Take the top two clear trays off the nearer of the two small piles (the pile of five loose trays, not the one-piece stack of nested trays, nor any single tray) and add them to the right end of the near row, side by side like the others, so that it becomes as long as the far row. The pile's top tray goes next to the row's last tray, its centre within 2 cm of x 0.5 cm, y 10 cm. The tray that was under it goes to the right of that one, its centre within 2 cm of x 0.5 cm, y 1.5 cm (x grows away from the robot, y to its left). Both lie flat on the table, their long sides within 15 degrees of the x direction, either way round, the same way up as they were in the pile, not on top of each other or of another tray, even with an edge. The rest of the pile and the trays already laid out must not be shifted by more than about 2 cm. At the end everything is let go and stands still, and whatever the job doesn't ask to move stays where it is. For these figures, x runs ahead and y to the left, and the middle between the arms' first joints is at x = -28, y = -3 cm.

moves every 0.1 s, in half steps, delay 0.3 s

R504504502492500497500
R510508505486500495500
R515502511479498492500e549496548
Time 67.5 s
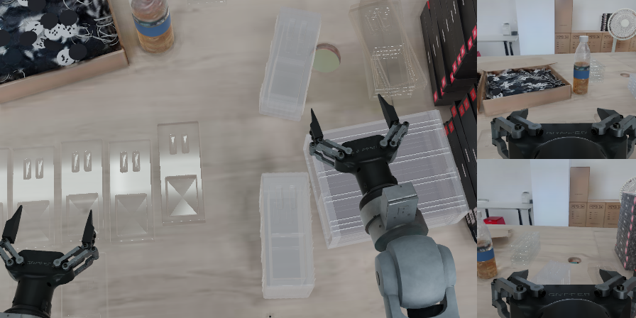C571 R542776373477526594597499524103e575770215 L438779331505529596600498496102e425749168

R521508512471498492500e601482574
R523502516471498488500
R519510513469496486500
R527524510461494481500e711330660
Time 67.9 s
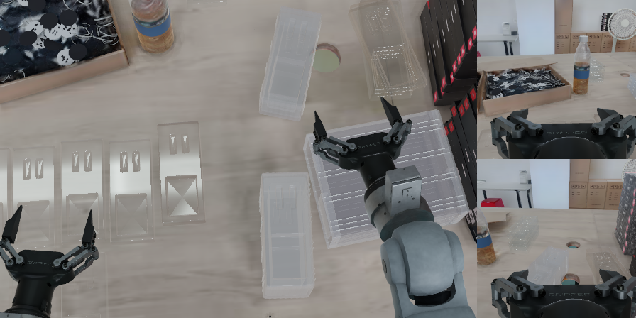C571 R544779374478541589597500524103e583768222 L438779331505529596600498496102e425749168

R539528511459496479500e659322658
R549524516459498479500e609324647
R551516520463498479500e565340627
R542510523467498483500
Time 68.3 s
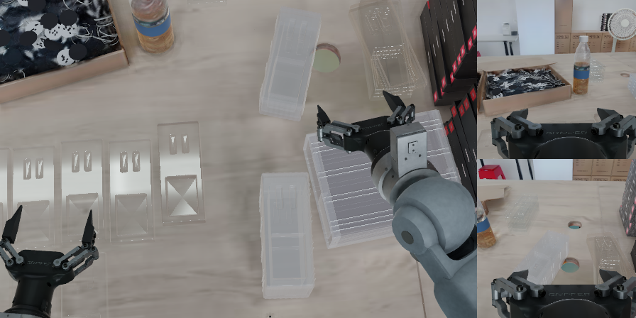C571 R545781375477560577596502527103e616748246 L438779331505529596600498496102e425749168

R537512521469498486500
R538510523469498484500
R537510521471498486500e477348593
R531502520483500489500e475390564
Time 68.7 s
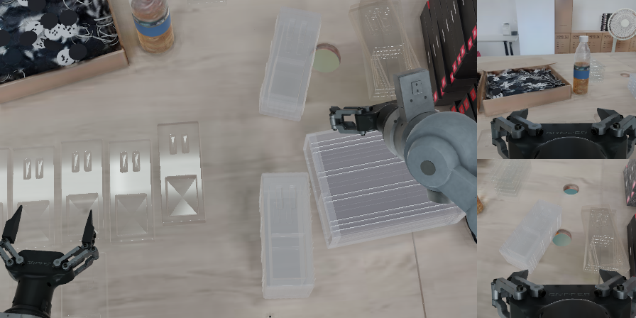C571 R551786377482581555596501529103e629717272 L438779331505529596600498496102e425749168

R533500520487502489500
R517508507483500493500
R519506513484498493500e452410553
R521504514486498493500
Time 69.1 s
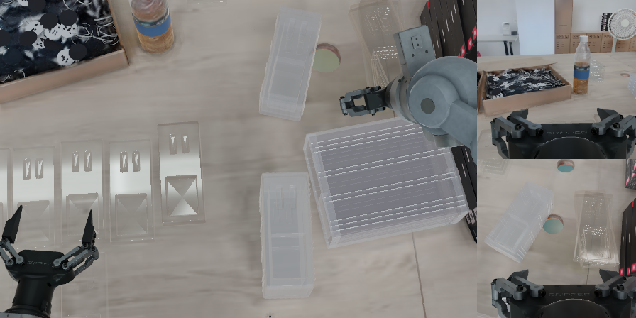C571 R556788379488591539596500530103e626692288 L438779331505529596600498496102e425749168

R525504514487500491500
R519506509485500491500
R517502509492500493500
R515498509
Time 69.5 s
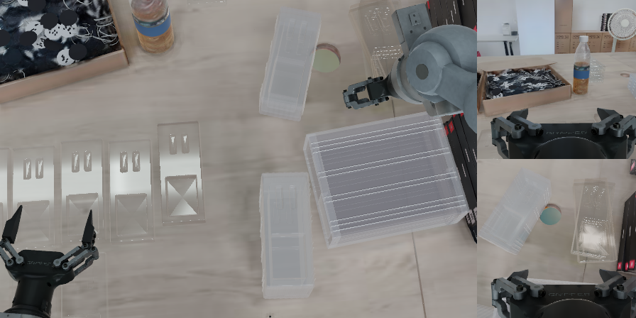C571 R558790380490596528595501531103e618677297 L438779331505529596600498496102e425749168

R506502500e488482505
Re488482505
hold
hold
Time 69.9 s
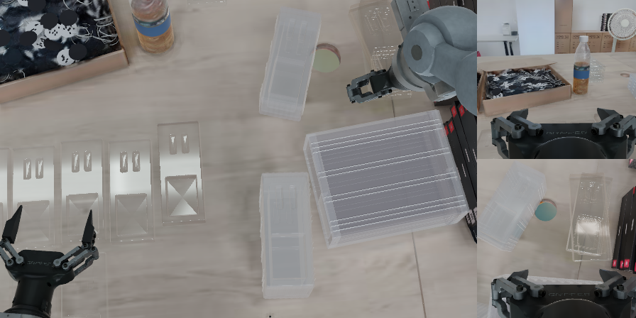C571 R560790381493597523595499531103e610668302 L438779331505529596600498496102e425749168

hold
hold
hold
hold
hold
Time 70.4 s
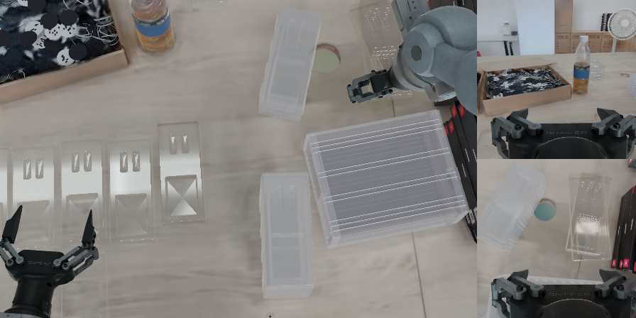C571 R560791381494597523595499531103e609667302 L438779331505529596600498496102e425749168

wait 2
R505504516
R507508535
R514512555500498498491e453500533
R515514569500498498491e435496541
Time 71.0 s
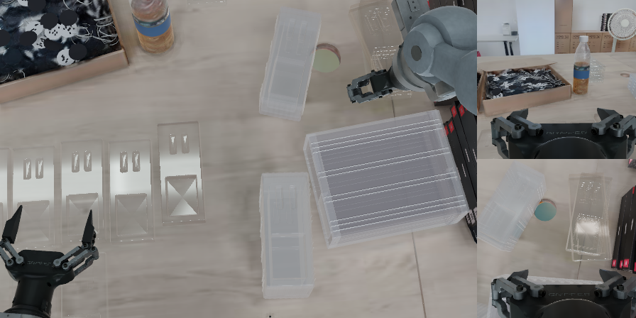C571 R560791382493597523595499531103e608666303 L438779331505529596600498496102e425749168

R520510560500498496493
R524514560500500498493
R519520564500500500494
R523520564
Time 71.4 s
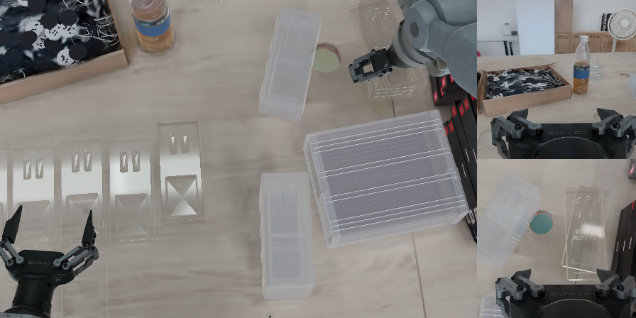C571 R561793392492597523595500533095e599667309 L438779331505529596600498496102e425749168

R520524550502500496494
R517526537500500496495
R512526529e452524520
R512518525
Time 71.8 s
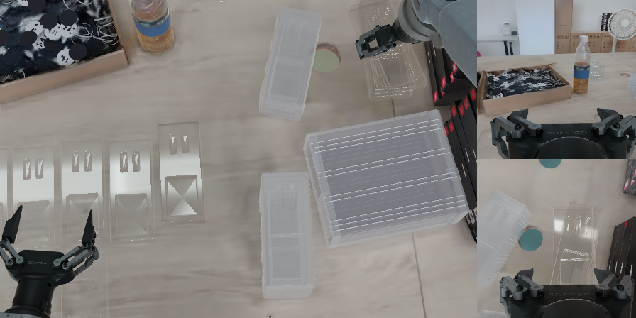C571 R563796404492597523594500533089e588671315 L438779331505529596600498496102e425749168

R511512517502498498500
R508514507
R504516502e477506506
R502518500e473506508
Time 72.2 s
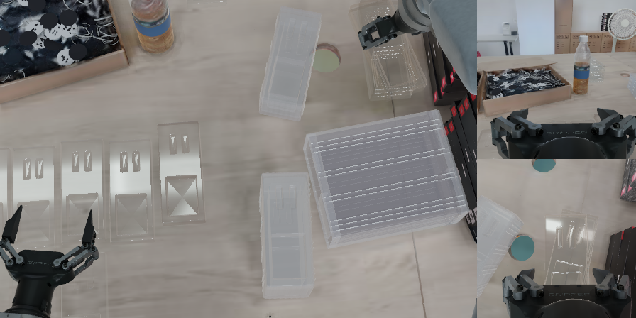C571 R565800409492597523594500534085e581676319 L438779331505529596600498496102e425749168

R506516500
R506516500
R502516500
R502510500500500498460
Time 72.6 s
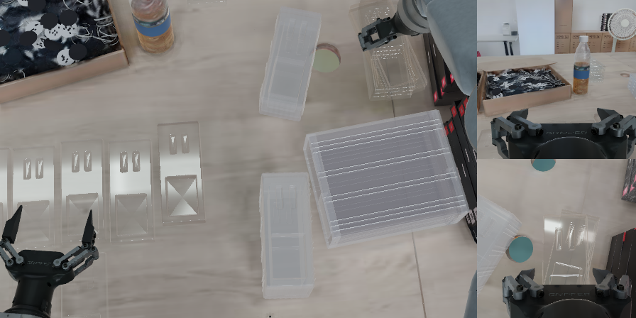C571 R565803410492597523594500534085e578677320 L438779331505529596600498496102e425749168

R500504500500500500460e490502503
R500502500500500500470
R504500500500500498480
R502500502500500500480
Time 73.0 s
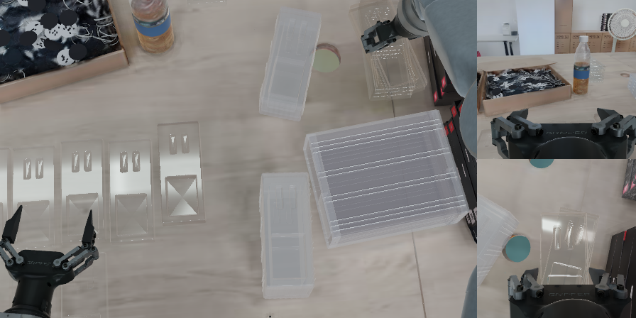C571 R565805410492597523594499534070e577679320 L438779331505529596600498496102e425749168

R502500500500500500480
hold
hold
hold
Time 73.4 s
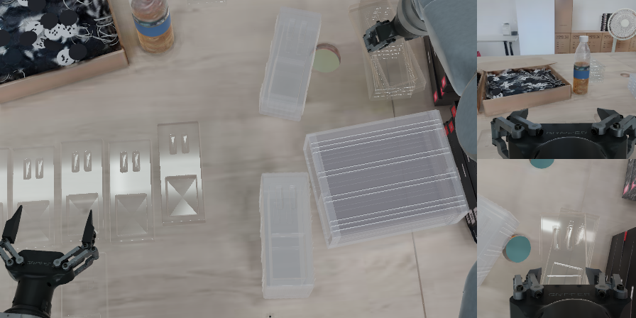C571 R565805410493597523594499534065e576678320 L438779331505529596600498496102e425749168

hold
R500478500
R500456500
R479436486500504500490
R456430469500506500490
R435452457498504500490
R433478455498504500490
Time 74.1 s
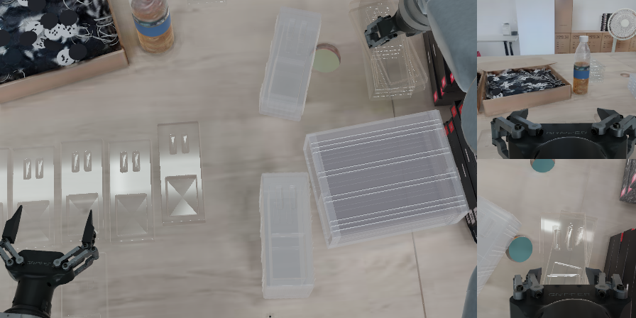C571 R565801410492597523594499534065e577676320 L438779331505529596600498496102e425749168

R433492451498504502490
R458494469
R460494471500502500490
R450496466500506498490
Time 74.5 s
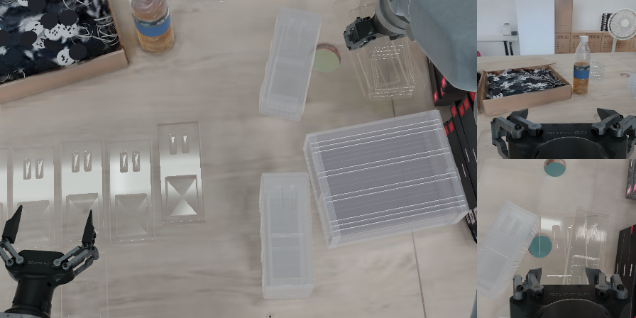C571 R554791402494597523596499528065e576662317 L438779331505529596600498496102e425749168

R429494455500504500490
R456496473e514496495
R460496471498500500490e526504496
R451496462498506502490
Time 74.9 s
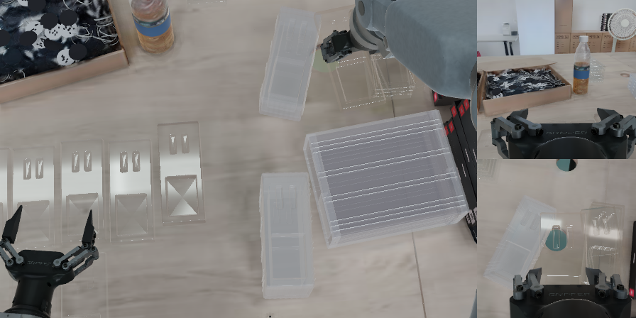C571 R545790396495597524597499524065e575657315 L438779331505529596600498496102e425749168

R429496453500504502490
R458496473e518510499
R458498471500502500490e530520500
R449498462498508504490
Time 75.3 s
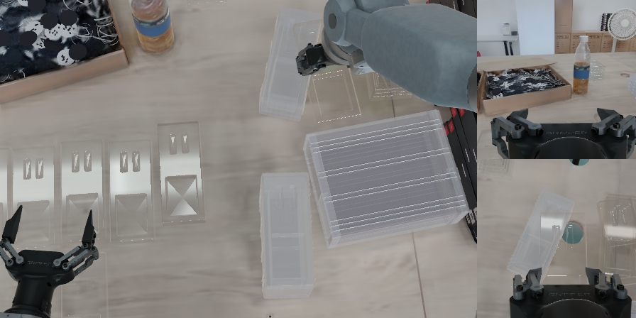C571 R536789389496597524598499521065e577656315 L438779331505529596600498496102e425749168

R428496450498504504490
R460496473e518524503
R462498469500502500490e530536504
R453504456498508502490
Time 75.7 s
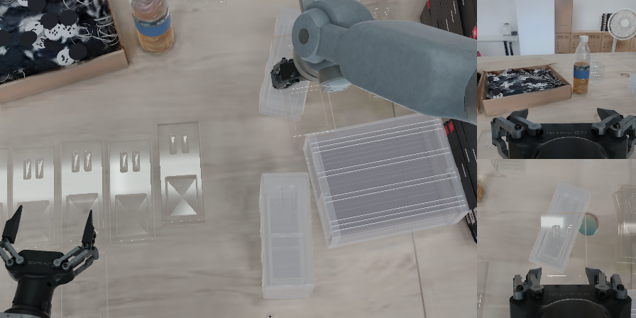C571 R527788383497597524598499517065e579658315 L438779331505529596600498496102e425749168

R432502445498504502490
R458500469e514534505
R463504465500502500490e522546506
R457508453500506502490
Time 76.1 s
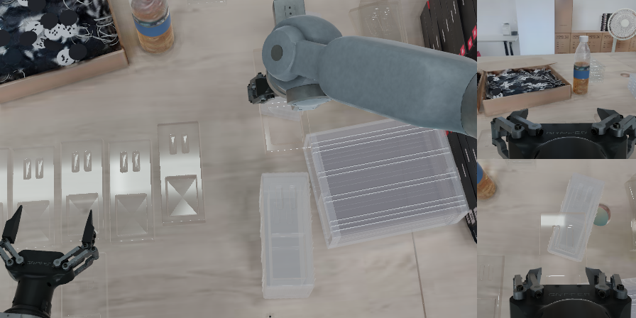C571 R518788376498597524599499514065e581661315 L438779331505529596600498496102e425749168

R441506437498504504490
R465504463e508540507
R467506461e512550507
R460510449
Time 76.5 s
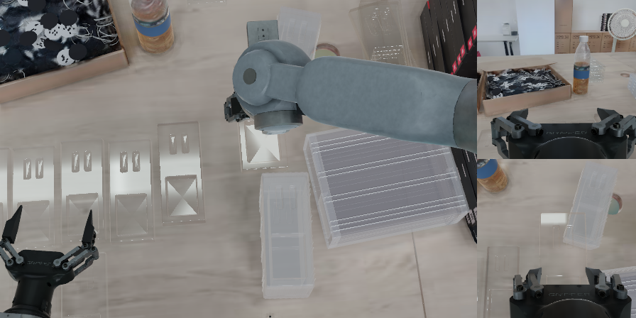C571 R511788369499597524599499511065e582667316 L438779331505529596600498496102e425749168

R447512436
R467508461e502550506
R473510460e510566505
R466514445
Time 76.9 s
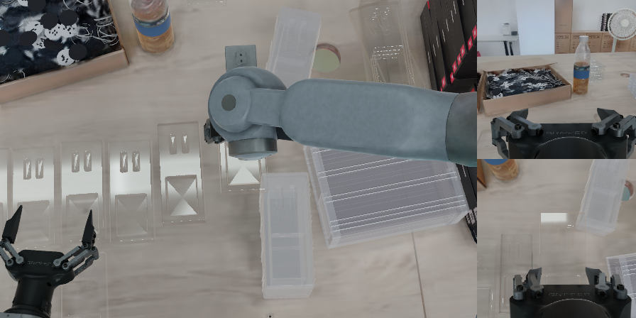C571 R503789359499597524600499509065e582675318 L438779331505529596600498496102e425749168

R455516430
R471508458e496552502
R475510456e500566500
R468518443
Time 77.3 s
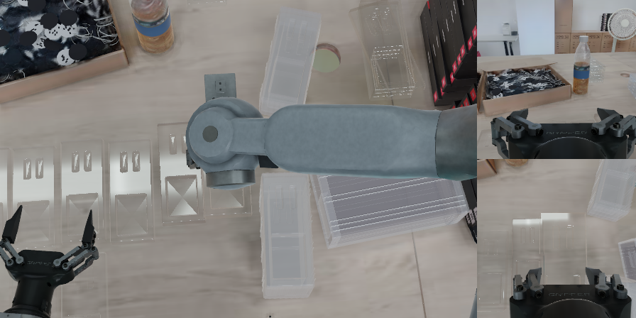C571 R496791350499597524600499509065e582683319 L438779331505529596600498496102e425749168

R459520429
R475510456e484536501
R477512458e486542499
R470516446
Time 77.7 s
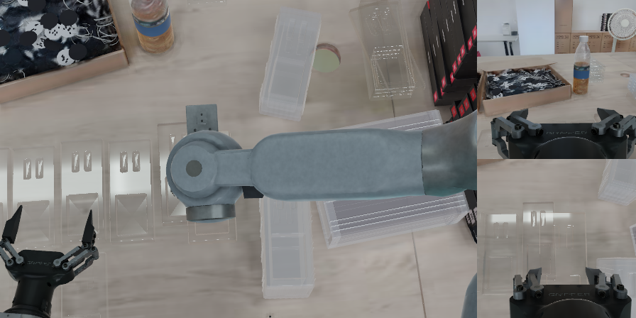C571 R491794340498597524600499509065e579692319 L438779331505529596600498496102e425749168

R461520429
R477512458
R477512458
R472514450
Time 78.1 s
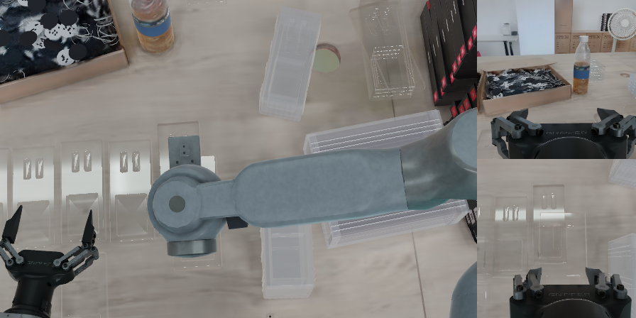C571 R485797331498597524600499509065e575698320 L438779331505529596600498496102e425749168

R461520431e454538501
R477514456e472528498
R473512456
R464512451
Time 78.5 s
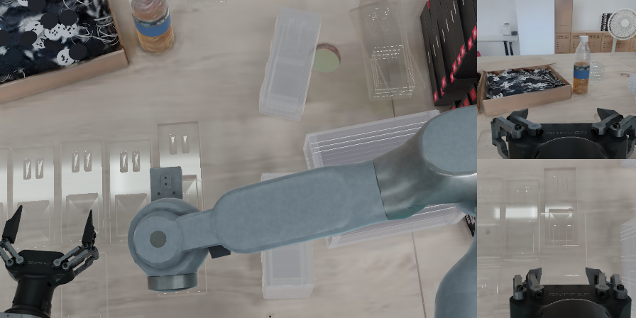C571 R480799321498597524600499509065e568702321 L438779331505529596600498496102e425749168

R455516436
R475510462
R474516468
R463526461
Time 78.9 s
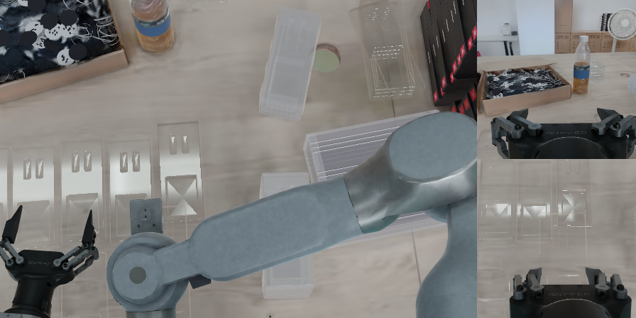C571 R474802312498597524600500509065e561707320 L438779331505529596600498496102e425749168

R458528451
R472536468
R485542483
R493542485
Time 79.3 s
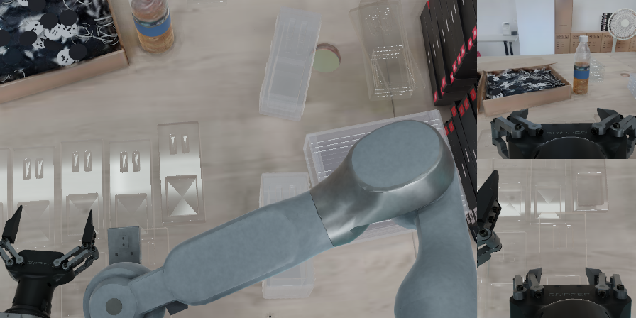C571 R467805304498597524600500510065e552711319 L438779331505529596600498496102e425749168

R491532487
R495524492
R496520494
R498518500
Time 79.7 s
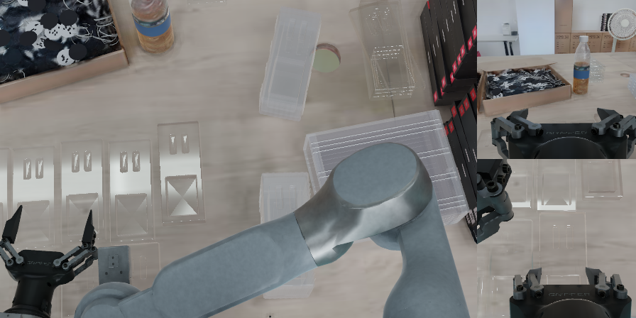C571 R464813300498597524599499510065e549720316 L438779331505529596600498496102e425749168

R500518498
R500516498
R500516498
R498514500
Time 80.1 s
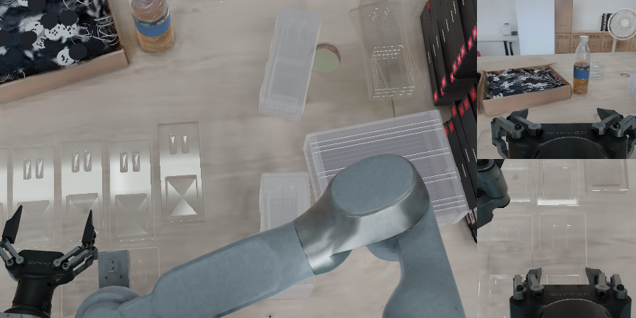C571 R463817300498597524600500510065e549725314 L438779331505529596600498496102e425749168

R498508500
R498504498
hold
hold
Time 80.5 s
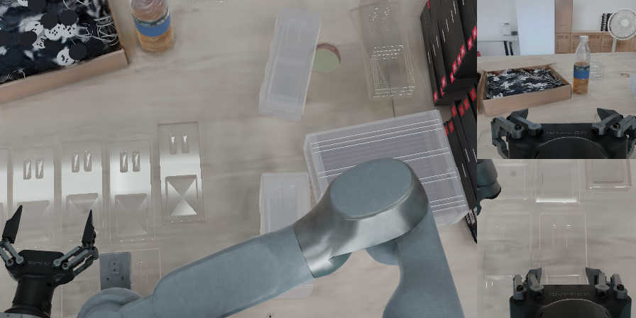C571 R464819300498597524600499510065e549726313 L438779331505529596600498496102e425749168

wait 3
R500500500500500500514
R500500500500500498514
R500500500500500498512
Re500496502
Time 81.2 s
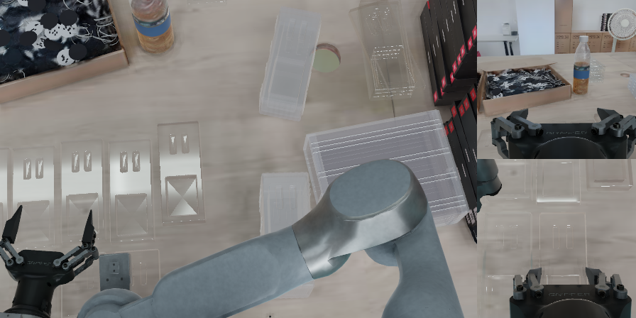C571 R463819299498597524600499510065e549727313 L438779331505529596600498496102e425749168

Re500492504
Re500492504
Re500494504
R500476502e499480510
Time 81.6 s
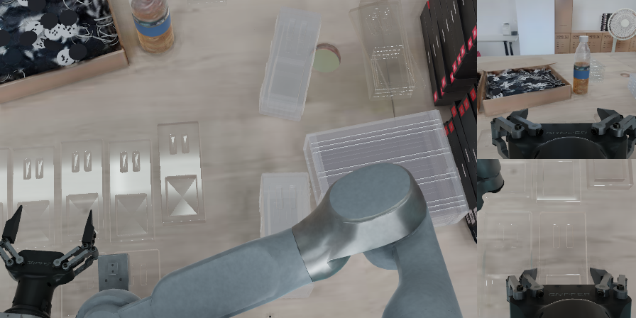C571 R463820299499597524599499510078e549728312 L438779331505529596600498496102e425749168

R500456500e499466516
R511428517e516442529
R526414530500496502500e532424534
R538436553
R544470555502496502500
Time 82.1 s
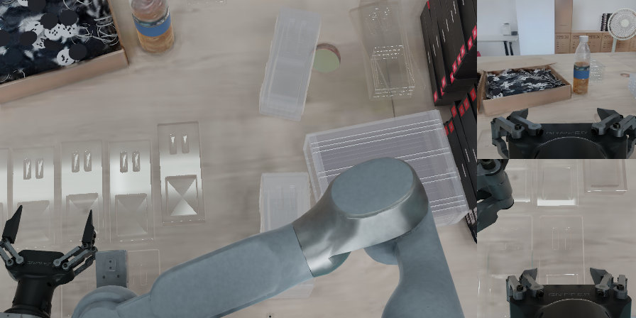C571 R464814299499597523600498510078e550724314 L438779331505529596600498496102e425749168

R550486556500496500500e559454512
R532490534e531456512
R529488540
R537488547502496498500
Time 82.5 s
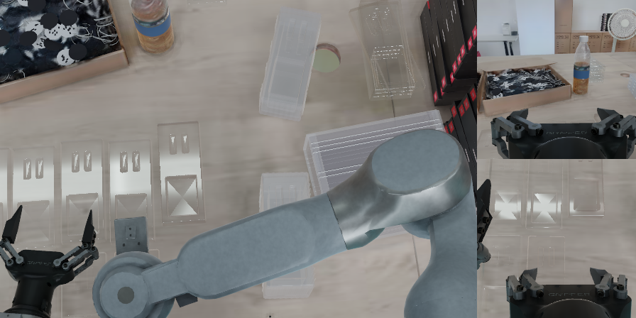C571 R470804307498597523599499512078e558715318 L438779331505529596600498496102e425749168

R545486564
R527490540500498500500
R525488540
R530484552500498500500
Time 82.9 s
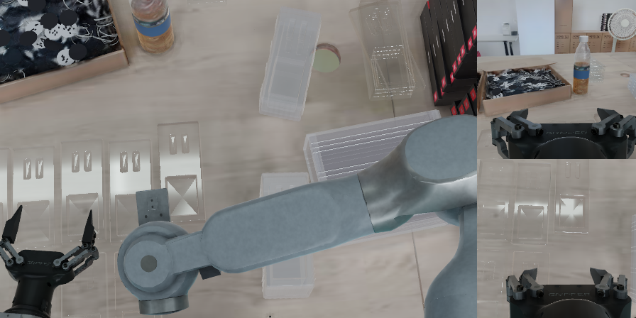C571 R477802316498597524599499515078e566707320 L438779331505529596600498496102e425749168

R539482567502498500500
R525488544
R527488542
R532484551500496500500
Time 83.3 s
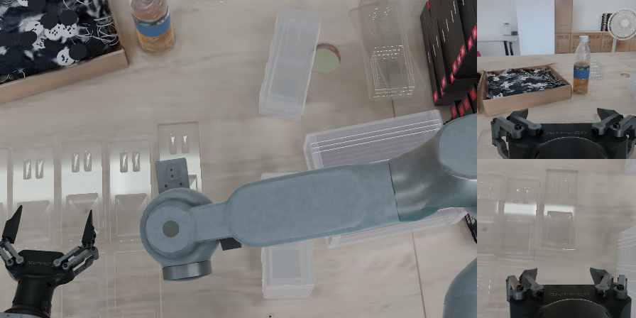C571 R484799327497597523598499517078e575703319 L438779331505529596600498496102e425749168

R541480567
R525488544
R527490542500500500500
R534488551500496500500
